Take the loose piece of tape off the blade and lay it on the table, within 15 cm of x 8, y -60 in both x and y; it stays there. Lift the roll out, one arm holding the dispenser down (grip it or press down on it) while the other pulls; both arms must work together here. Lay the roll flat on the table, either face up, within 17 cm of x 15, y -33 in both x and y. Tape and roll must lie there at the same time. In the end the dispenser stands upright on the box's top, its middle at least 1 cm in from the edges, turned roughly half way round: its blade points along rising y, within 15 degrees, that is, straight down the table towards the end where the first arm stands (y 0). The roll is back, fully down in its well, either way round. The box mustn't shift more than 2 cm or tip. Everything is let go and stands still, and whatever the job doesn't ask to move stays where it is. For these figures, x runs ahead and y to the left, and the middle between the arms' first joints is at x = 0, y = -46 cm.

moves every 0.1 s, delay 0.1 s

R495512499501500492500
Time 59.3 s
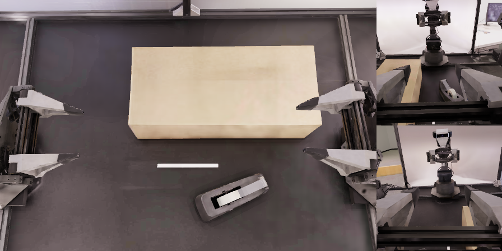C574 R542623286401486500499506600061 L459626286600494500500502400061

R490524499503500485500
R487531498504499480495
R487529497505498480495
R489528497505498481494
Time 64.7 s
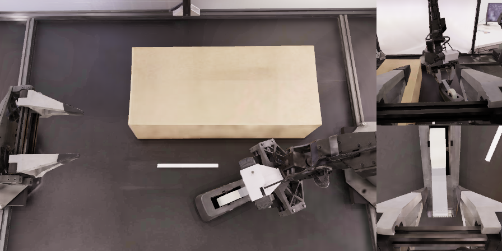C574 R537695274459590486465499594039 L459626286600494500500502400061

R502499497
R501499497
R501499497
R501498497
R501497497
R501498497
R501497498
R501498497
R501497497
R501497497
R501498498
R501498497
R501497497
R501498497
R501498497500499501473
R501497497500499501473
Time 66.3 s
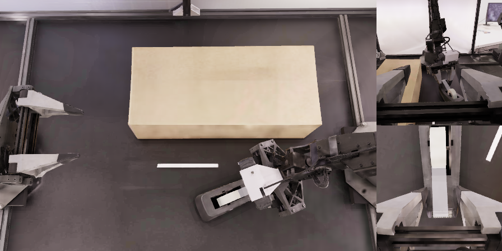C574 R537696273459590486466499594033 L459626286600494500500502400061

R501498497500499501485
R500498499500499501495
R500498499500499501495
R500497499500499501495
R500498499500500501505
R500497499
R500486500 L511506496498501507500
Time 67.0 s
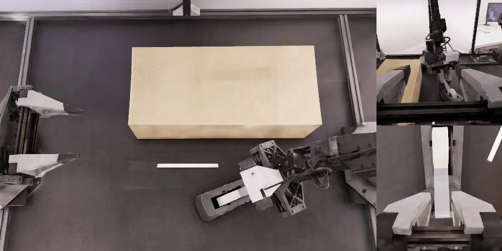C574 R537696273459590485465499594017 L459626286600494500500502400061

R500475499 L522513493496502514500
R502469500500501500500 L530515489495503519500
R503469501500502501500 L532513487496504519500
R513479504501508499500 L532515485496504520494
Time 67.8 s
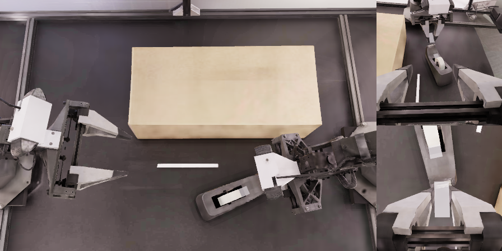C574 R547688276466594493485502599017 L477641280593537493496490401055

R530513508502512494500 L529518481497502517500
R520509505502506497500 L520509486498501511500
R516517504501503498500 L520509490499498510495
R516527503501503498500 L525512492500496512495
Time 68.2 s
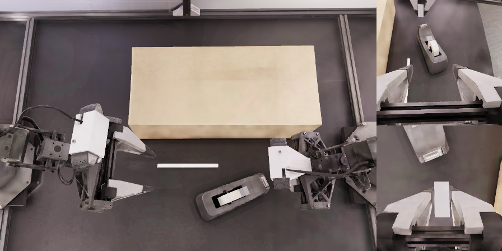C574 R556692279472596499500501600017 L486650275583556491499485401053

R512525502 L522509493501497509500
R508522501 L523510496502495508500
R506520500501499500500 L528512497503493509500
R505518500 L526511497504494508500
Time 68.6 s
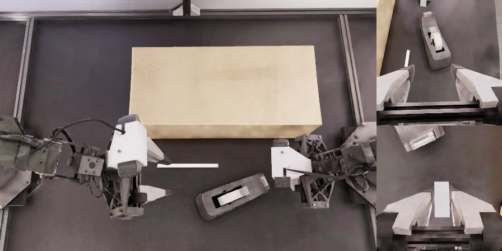C574 R560701280474597501504500600017 L494658274573568497509486401050

R503514499 L528510498504493505500
R503513499 L532511499505491503500
R502512499 L533511499506491503500
R502507499 L535510497507492501494
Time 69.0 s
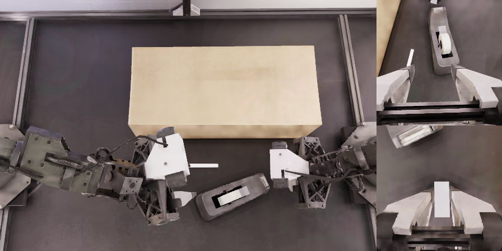C574 R560705280474597501504500600017 L502666274566575506520490402050

R502503499 L536509496507492499494
R502501499 L534507496506492497500
R502500499 L524500496504495497500
R502500499 L521496495504497496500
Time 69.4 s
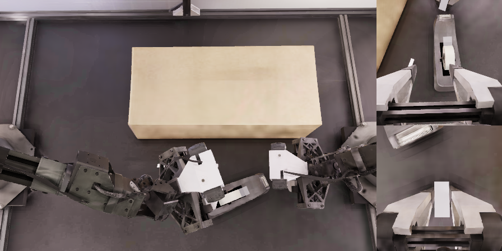C574 R560707280474596501504500600017 L514675274562576519532498405045

R502500499 L521493494503497494500
R502500499 L520493493503498494500
R502500499 L517492494502499495500
R502500499 L515489495502499495500
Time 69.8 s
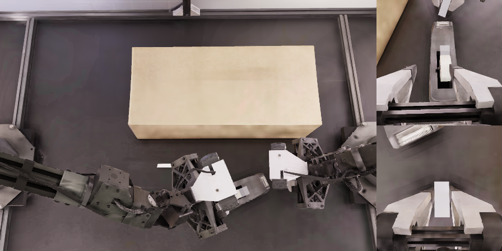C574 R560707280474597501504499600017 L520679272562574525536501407045

L513488496501498495500
L511487496501499495500
L511487496501499495500
L511486495501499495500
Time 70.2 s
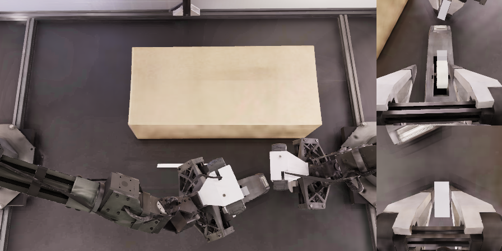C574 R561708280474597501503499600017 L523681272563573527537502407045

L511486495501499495500
L509484496501500496500
L506482497500500496500
L505481498500500496500
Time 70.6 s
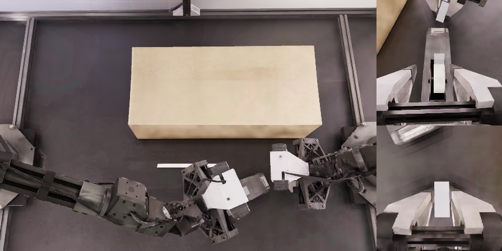C574 R561707280474597501503499600017 L525683271563572528539502408045

L504482498500500496500
L504482498500500496500
L504482497500500496500
L504482498500500497500
L504482497500500497500
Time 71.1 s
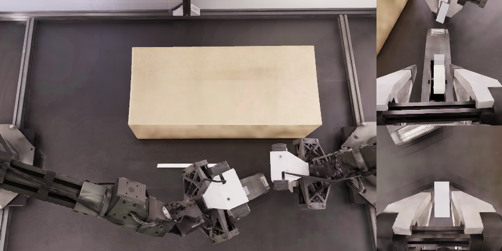C574 R561707280474597501503499600017 L525683271564572529539502408045

L504482497499500496500
L504483497500501496500
L504482497500501496500
L503482498500500497500
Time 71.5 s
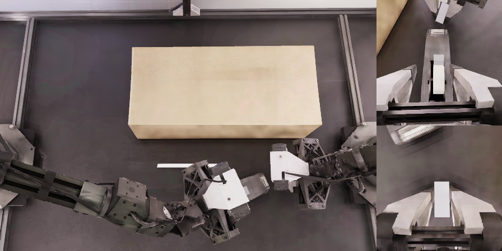C574 R561707280474597501503499600017 L526682271564572529539502408045

L502483498
L503483498500500497500
L503483498500500497500
L503483497500500496500
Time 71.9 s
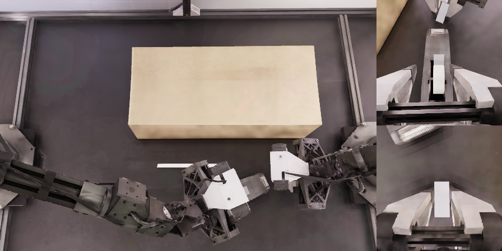C574 R561707280474597501502499600017 L525683271563572529539502408045

R499500500499500500517 L503483497500500496500
R500500500500500500517 L503483497500501497500
R500500501500501500510 L503483498500501497500
L503483498500500497500
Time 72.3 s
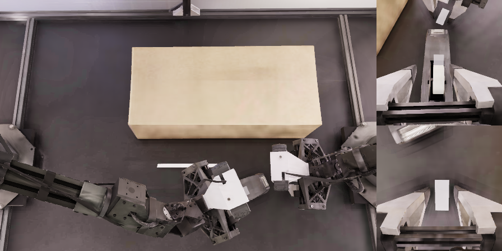C574 R561707279474597501502499600033 L525682271564572529539502408045

L503483499500500497500
L503483499500500497500
R499486500 L503483498500501497500
R500473500 L503483498500501497500
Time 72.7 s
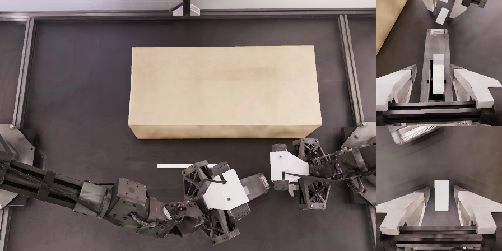C574 R561707280474597501502499600033 L525683271564572528539502408045

R495465499499497502527 L503482499500500497500
R491464498499493504527 L504482499500500496500
R488464497498490506515 L504482499500500496500
R487465497498488508500 L504482499500500496500
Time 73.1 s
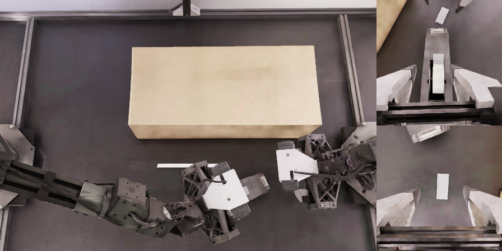C574 R561696279472596499495500600059 L525683271563572528539502408045

R483467497497487509500 L503483499500500497500
R481469496497486509500 L503482499500500497500
R475476494497487509500 L503482499500500496500
R471482492498489508500 L504482499500500496500
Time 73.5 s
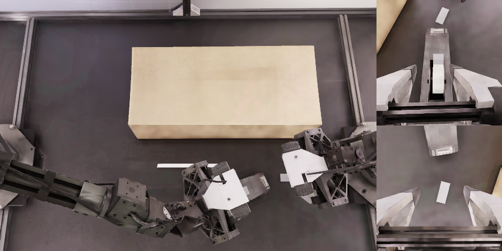C574 R556686278464593491476500597060 L525683271563572528539502408045

R477489494498494505500 L503483499500500497500
R479496495498497503500 L503483499500500497500
R480501496499498502500 L503483499500500497500
R479502496499498503500 L503482499500500497500
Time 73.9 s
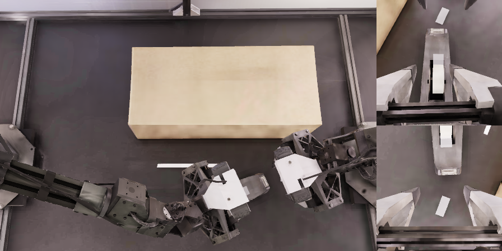C574 R551683275461591486467500594060 L525683271564572528539502408045

R481502496499498503500 L504482499500500496500
R483500497 L504482499500501496500
R485499497 L503482499500501497500
R487500497500499502500 L503484499500500497500
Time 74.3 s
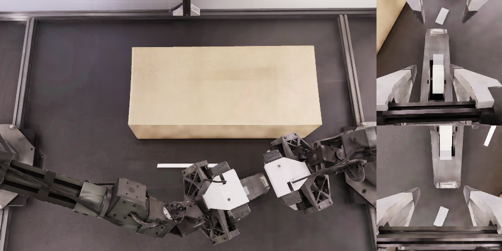C574 R546685274459590485465500594060 L525683271564572528539502408045

R487500497 L503483499500500497500
R486499495499498502500 L503482499500500496500
R488498496 L503482499500500496500
R491498497 L503483500500500497500
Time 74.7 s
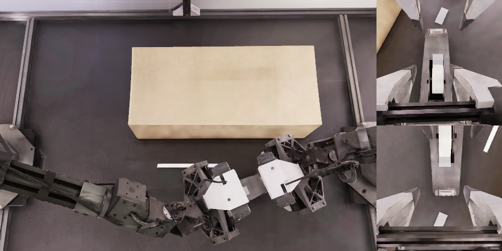C574 R543686274459590485464500593060 L526683271564572528538502408045

R494497498 L502483500500500497500
R494497499 L503483500500500497500
R494497499 L503483500500500497500
R494496499 L503483500500500497500
R494496499 L503482499500500497500
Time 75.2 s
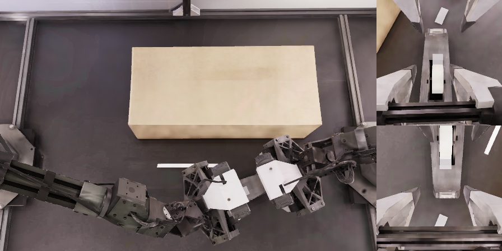C574 R543686273459590484464500593060 L525683271564572528539502408045

R494496499 L503482499501500497500
R494497499 L503482499501500496500
R494497499 L504482499500500496500
R494496499 L503483498500500496500
R494496499 L503483498500500497500
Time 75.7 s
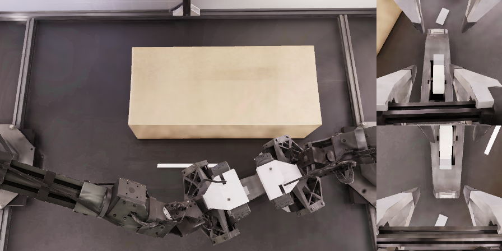C574 R543686273459590484463500593060 L525682271564572529539502408045

R494497499 L503483498500501497500
R494497499 L503483498500500497500
R495507503500501502500 L502494496500501497500
R496516508 L502502493500502497500
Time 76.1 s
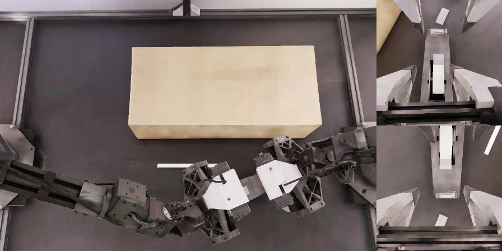C574 R542687273458589484463500593060 L526683271564572529539502408045

R499519510500502500500 L501505492500502497500
R500519508500503499500 L499506493500502498500
R500517505 L499503496
R500515503 L500500497
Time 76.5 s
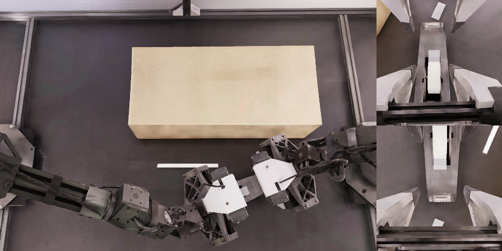C574 R542692275457589485464499593060 L526688269565571527538501407045

R500511503 L500496498
R500509503 L501494498
R500509503 L501494498
R500510503 L500495498
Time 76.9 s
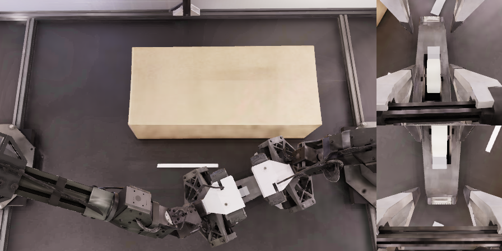C574 R542696275457589485464499593060 L526691269565571527537501407045

R500510503 L500495498
R500510503 L500495498
R501507503 L500492498
R501505503 L500490498
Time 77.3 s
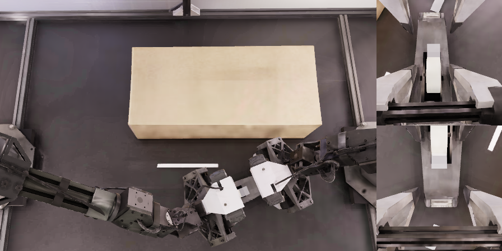C574 R541698275457589485464499593060 L526694269565571527537501407045

R501503503 L500489498
R500502503 L501488498
R500502503 L501487498
R500502503 L501487498
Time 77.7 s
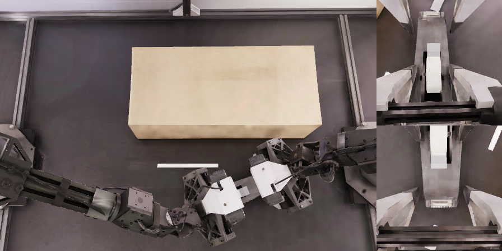C574 R541699275457589485464499593060 L526694269565571527537501407045

R500502503 L501487498
R501502502 L501487498
R501502502 L501488498
R500501501 L501489499
L501491500
L500494499
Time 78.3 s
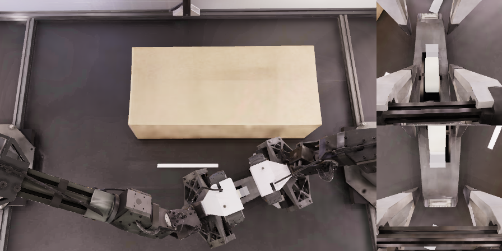C574 R542699276457589485465499594060 L526693268566571527537501407045

L500495500
L501495500
L501495500
L501495500
L501495501
L501495500
L501496500
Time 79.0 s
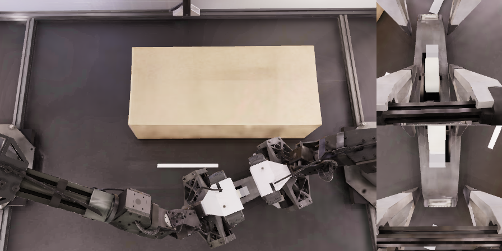C574 R542699276458589485465499594060 L526692268566571527537501407045

L500497501
L500498500
hold
hold
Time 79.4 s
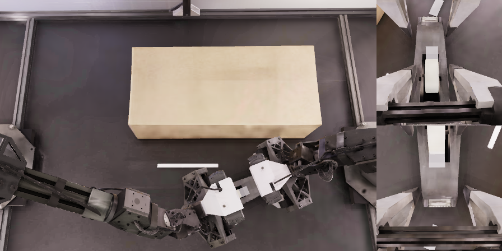C574 R542699276458589485465499594060 L526691268566570527537501407045

hold
L500505500
L500508500
L500508500
L499508500
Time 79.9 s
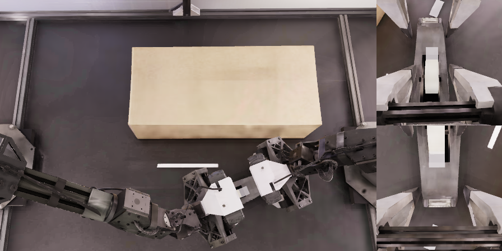C574 R542699276458589485465499594060 L526691269567570527537500407045

R501500500500500500472 L498509500501500501464
R501500500500500500472 L498509500501500501464
R500500501500500500484 L499509500501501501478
R500500501500500500487 L498509500501501502491
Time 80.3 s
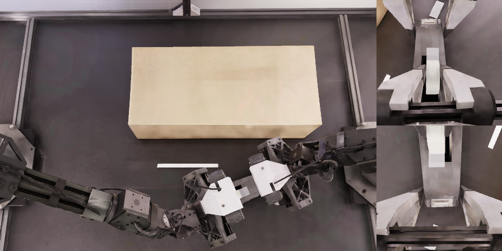C574 R542699276458589485465499594046 L526691269567569527537500407018

R500501501500500500486 L498509500500500502491
R500500501500500500486 L499509500500500502491
L499508500
L499507500
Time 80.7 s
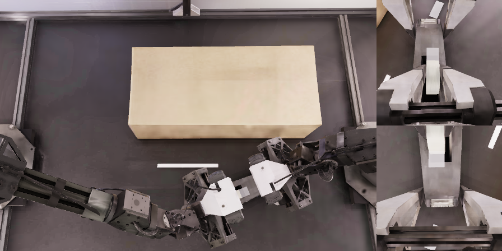C574 R542699276458589485465499594046 L526691269567569527537500407018

L499508500
L498509500
L498509500
L499508499
L499500499
L499492499
L500485500
L502479499
L504467499
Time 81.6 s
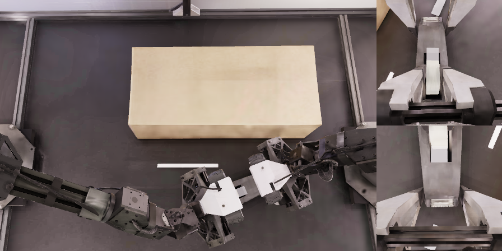C574 R542699276458589485465499594046 L525690269565571527537502407018

L505457498
L504466498
L498469500501501499490
L492469501503502500490
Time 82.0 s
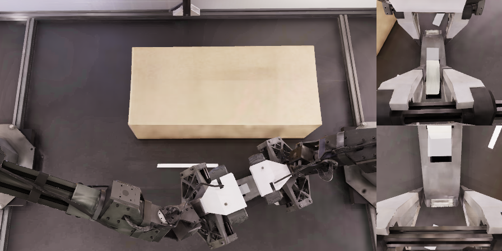C574 R542699276458589485465499594046 L524679269565571528537503407018

L480475504506504502490
L468488508509505505490
L462498509511506507490
L461501510512506507490
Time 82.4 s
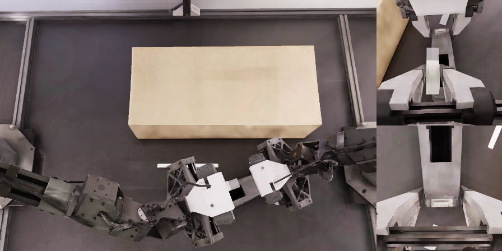C574 R542699276458589485465499594046 L516671271564571530533511406018

L460502510512506507490
L460503511513506507490
L473504507509505505490
L473505507509505506490
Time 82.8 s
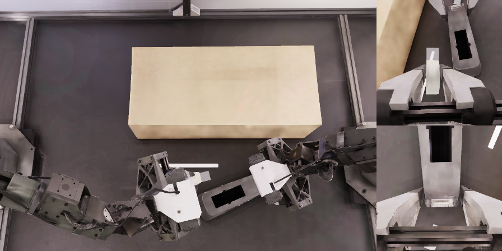C574 R542699276458589485465499594046 L503671274561571536525526407018

L468505510511505507490
L462505511512506507490
L473505507509504505490
R500500501500500500515 L474507507509505506490
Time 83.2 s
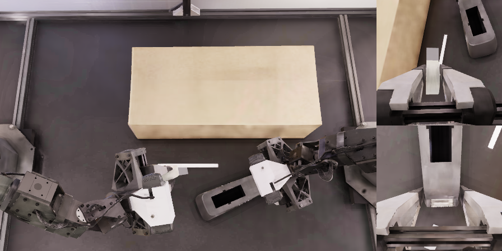C574 R542699276458589485465499594046 L492671277559570541518537409018

R501500500500500500515 L468510509511506507490
R500500499500501500511 L462512511512506508490
R501500495 L474510507509504506490
R501500494 L475513508509504506490
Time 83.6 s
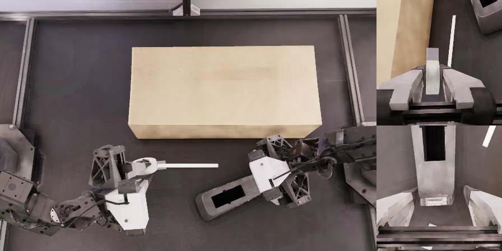C574 R541699278457589486467499594060 L481672280557569545510548413018

R501500493 L470516510511504507490
R501501493 L463519511512505508490
R501501494 L474516507509504506490
R501492493 L475517507509504506490
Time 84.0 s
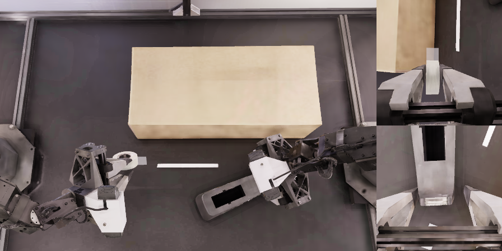C574 R541699278457589486467499594060 L470676283555568549502558418018

R500484492 L471522510510504506490
R498477491 L465525511512505507490
R497481491499497501500 L474519508509503506490
R494484490500497499500 L474519508509503506490
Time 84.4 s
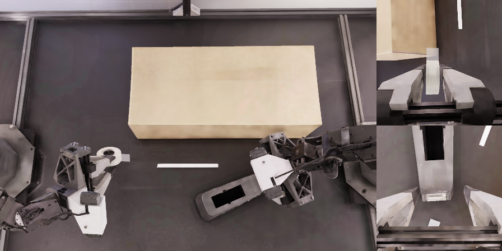C574 R542695278458590487468499595060 L460681285554565553495565425018

R490485488501498496500 L469522511511504507490
R488484487502498495500 L464524512512505508490
R491489487501497497500 L473519509510503506490
R487493486503497493500 L473520510510503506490
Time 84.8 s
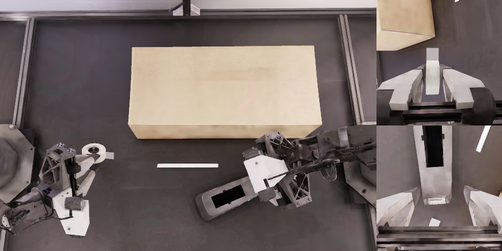C574 R539690277462592488468499595060 L450687288553563556487572432018

R481494485504498489500 L469524512512504507490
R482495484504497489500 L470523512511504507490
R479495483504497487500 L480522509509502506490
R477494482505497486500 L487521508506501504490
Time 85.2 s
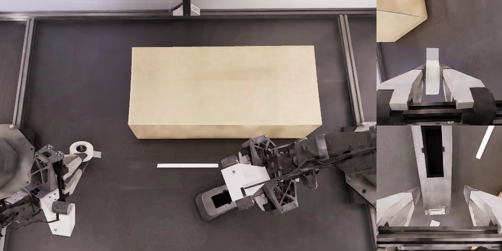C574 R534689275474596492467499595060 L442693289553561559481577439018

R481494483504497489500 L492517507505500503490
R484496484504497491500 L494516506504500503490
R485496485503498492500 L495515506504500503490
R486496485503498493500 L495514506504500503490
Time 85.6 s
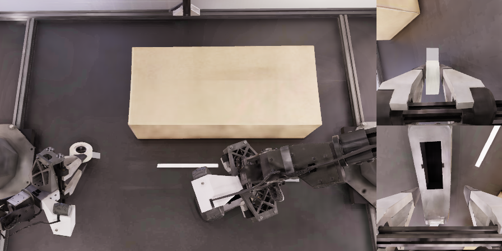C574 R528689273489599497467499594060 L441698290553560560480577440018

R489496485502498494500 L495513506504500503490
R493496485501498496500 L494510507503499503490
R495499486 L494507506503499503490
R496501487500498499500 L494506507503499503490
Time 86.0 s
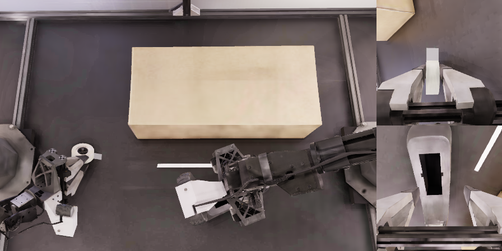C574 R525689272497600500466499594060 L441700289553560560479578440018

R497503487 L494506507503499503490
R497503487 L494506507503499503490
R497501487 L494506507503499503490
R497498487 L494506507503499503490
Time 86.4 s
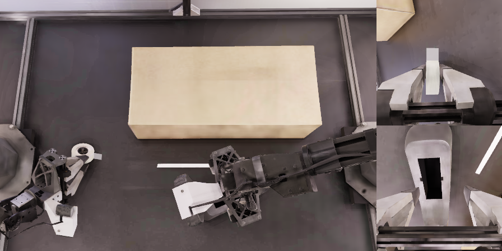C574 R524691272498600501466499594060 L441700289553560560479578441018

R498496487 L494505507503499502490
R499496487 L494506506503499502490
R499496487 L494505507503499503490
R499495487 L494505507503499503490
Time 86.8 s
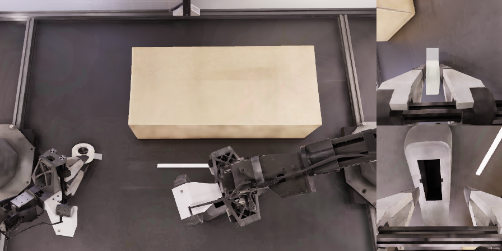C574 R524692272499600501467499594060 L441700289553560560480578441018

R498495488 L494505506503499503490
R499496490 L493506507503499503490
R499497494 L493506507503499503490
R499497497 L494505507503499503490
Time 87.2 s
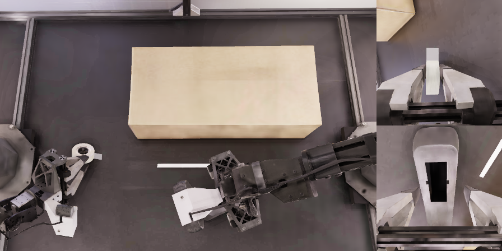C574 R524692270498600500465499594060 L441700289553560560479578441018

R499497497 L493506507503499503490
R500498497 L494506507503499503490
R500498497 L494506507503499503490
R500498497 L494506507503499503490
R500498497 L494505506503499503490
R500498497 L494505506503499503490
R500498497 L494505506502498502490
R500498497 L494505506502498502490
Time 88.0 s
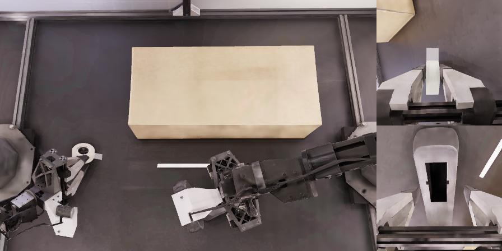C574 R524691270498600500465499594060 L441700289554559560479579442018

R499498498 L494505506501498502490
R499498499 L494504506501498502490
R499498499 L494504506501498502490
L494505506501498502490
L494505506502498502490
L494505506502498502490
L494504505501498502490
